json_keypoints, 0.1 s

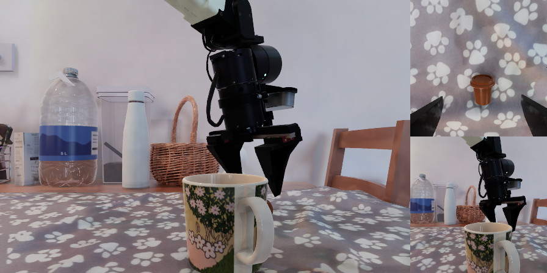R 383 382 55, 20 11 -97, 49 -87 1, 79. Camera 304 -26 117, 1 100 2, 100 -1 0
{"arm": {"points": [358.5, 369.0, 172.2, 358.8, 425.0, 55.2, 407.2, 339.1, 55.7]}}

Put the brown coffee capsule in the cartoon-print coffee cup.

{"arm": {"points": [362.2, 371.6, 159.5, 366.4, 423.8, 42.7, 409.5, 345.7, 43.4]}}
